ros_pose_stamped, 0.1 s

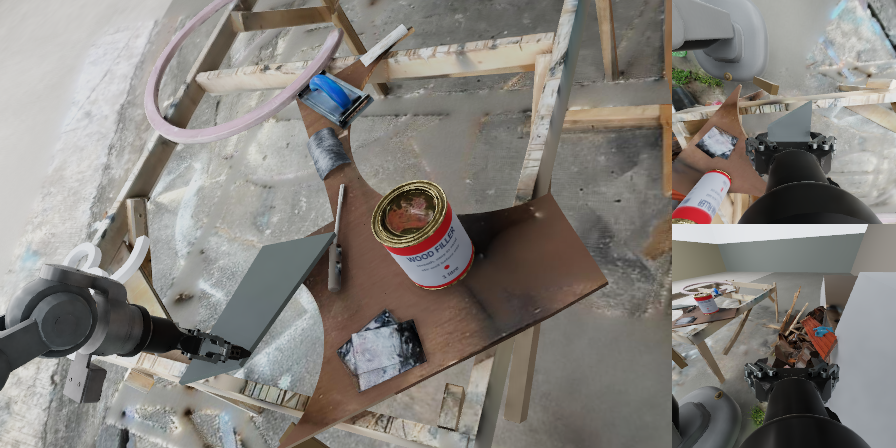R 301 -564 144, 70 39 -59, 48 -88 -1, 101. L 232 459 59, 25 2 -97, -11 99 -1, 97. Camera 207 -182 706, 30 63 -71, 47 -75 -46
right_pose: {position: {x: 0.3014, y: -0.5638, z: 0.1437}, orientation: {x: -0.865, y: -0.219, z: -0.437, w: 0.117}}
right_gripper: {position: 0.1010}
left_pose: {position: {x: 0.2321, y: 0.4592, z: 0.0592}, orientation: {x: -0.053, y: 0.990, z: 0.003, w: 0.129}}
left_gripper: {position: 0.0972}

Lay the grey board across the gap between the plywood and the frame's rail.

left_pose: {position: {x: 0.2230, y: 0.4790, z: 0.0451}, orientation: {x: -0.052, y: 0.990, z: 0.003, w: 0.129}}
left_gripper: {position: 0.0562}
